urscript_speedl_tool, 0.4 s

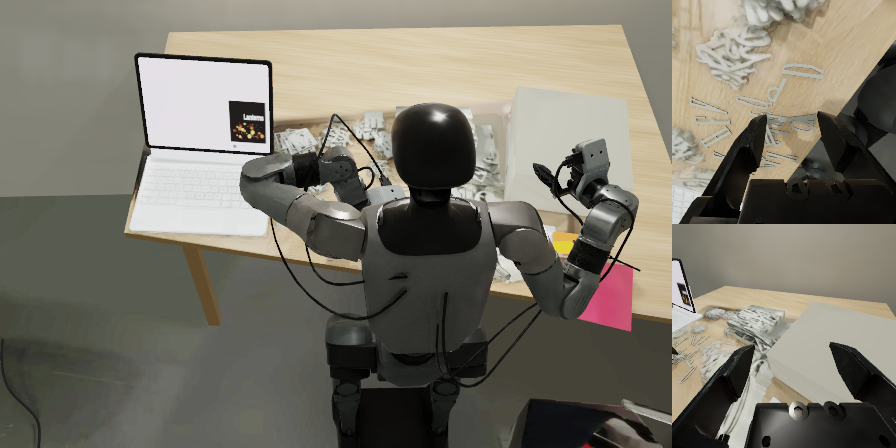R 415 1055 846, -40 28 87, 91 5 40, 82. L 66 1194 772, 24 97 9, 32 1 -95, 51. Camera 1236, 0 83 55, 100 0 0

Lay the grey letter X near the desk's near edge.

speedl(in_tool([0.000, 0.000, 0.000, 0.00, 0.00, 0.00]), a=5) # right
rq_move(0) # right
speedl(in_tool([0.006, 0.024, 0.022, -0.04, 0.00, 0.07]), a=5) # left
rq_move(109) # left
